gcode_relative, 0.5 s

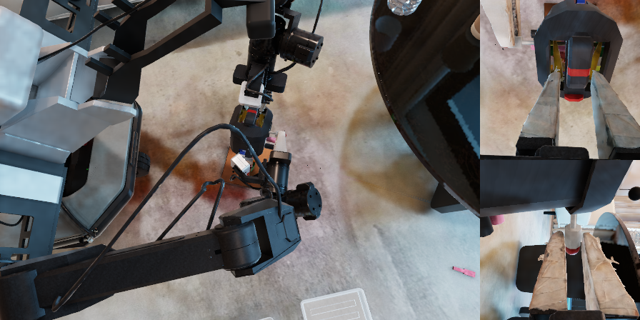R 396 6 263, 13 99 -9, 2 9 100, 12. L 331 59 331, -7 -32 -94, -97 23 0, 29. Camera 298 -308 987, 0 33 -94, 100 0 0

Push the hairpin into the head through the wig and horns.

T1 G91 G1 X1.2 Y-0.8 Z-1.1 A-0.3 B-0.4 C-1.7 S0.0
T2 G91 G1 X0.0 Y0.0 Z0.0 A0.0 B0.0 C0.0 S27.6
